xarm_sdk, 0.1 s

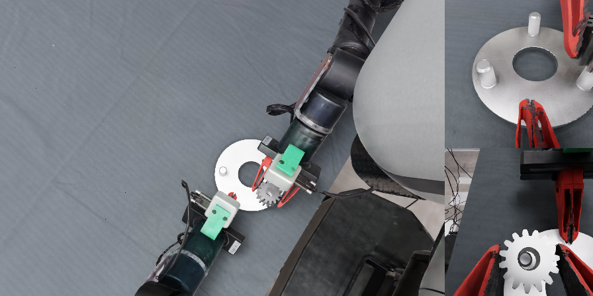R 184 21 56, 1 80 -61, 100 0 2, 42. L 235 66 17, 1 -87 -50, -100 0 -2, 0. Camera 200 150 708, 14 -22 -96, -84 -54 0
right.set_servo_cartesian([184.2, 21.3, 56.4, 178.4, -52.7, 91.1])
right.set_gripper_position(364)
left.set_servo_cartesian([235.4, 66.2, 17.3, -177.6, -60.1, -92.0])
left.set_gripper_position(0)

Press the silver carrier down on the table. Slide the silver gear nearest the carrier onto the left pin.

right.set_servo_cartesian([183.4, 20.1, 51.6, 177.7, -53.2, 91.8])
right.set_gripper_position(0)
left.set_servo_cartesian([231.6, 73.2, 7.6, -178.7, -58.1, -91.5])
